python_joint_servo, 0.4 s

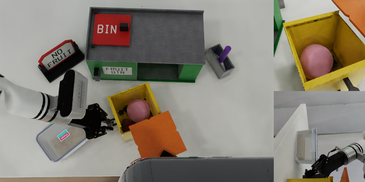R joints 11 103 -21 55 -122 -79 -110, 170 -21 129, 51 86 -4, 3 2 100, 4. L joints -65 -80 29 -72 -40 -36 153, 259 117 51, -4 -62 -78, -100 2 4, 14. Camera 101 44 791, 32 -1 -95, -2 -100 0
right.servo_j([0.197, 1.800, -0.362, 0.958, -2.131, -1.377, -1.927])
right.gripper.move(0.004)
left.servo_j([-1.132, -1.392, 0.510, -1.248, -0.699, -0.621, 2.677])
left.gripper.move(0.014)

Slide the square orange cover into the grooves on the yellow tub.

right.servo_j([0.197, 1.802, -0.362, 0.956, -2.130, -1.377, -1.926])
right.gripper.move(0.000)
left.servo_j([-1.099, -1.372, 0.444, -1.260, -0.600, -0.588, 2.624])
left.gripper.move(0.000)
